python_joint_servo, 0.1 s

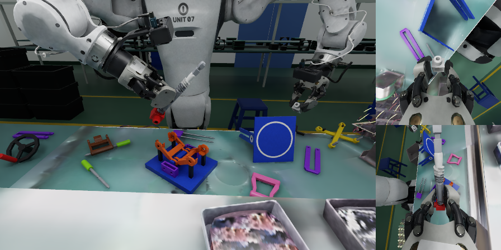R joints -153 58 145 -79 17 -51 26, 453 -23 250, -13 78 -62, 98 -1 -22, 16. L joints 81 31 -47 -117 26 -34 -3, 264 407 146, 18 -36 -91, -85 -53 4, 30. Camera 844 18 394, -87 0 -49, 0 100 0
right.servo_j([-2.664, 1.018, 2.525, -1.377, 0.301, -0.895, 0.451])
right.gripper.move(0.016)
left.servo_j([1.414, 0.546, -0.814, -2.045, 0.450, -0.590, -0.057])
left.gripper.move(0.030)

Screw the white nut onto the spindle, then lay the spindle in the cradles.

right.servo_j([-2.642, 1.021, 2.543, -1.391, 0.221, -0.893, 0.441])
right.gripper.move(0.000)
left.servo_j([1.414, 0.535, -0.808, -2.080, 0.355, -0.561, -0.065])
left.gripper.move(0.000)
